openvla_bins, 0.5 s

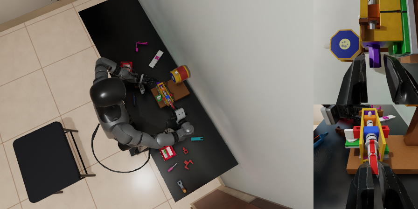R 97 18 1199, -45 -72 52, 88 -45 13, 10. L 5 -141 1245, 98 18 -11, 6 25 97, 23. Camera 1257, 0 -28 -96

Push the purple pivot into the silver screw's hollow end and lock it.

128 129 128 128 128 128 74 128 128 128 128 128 128 71
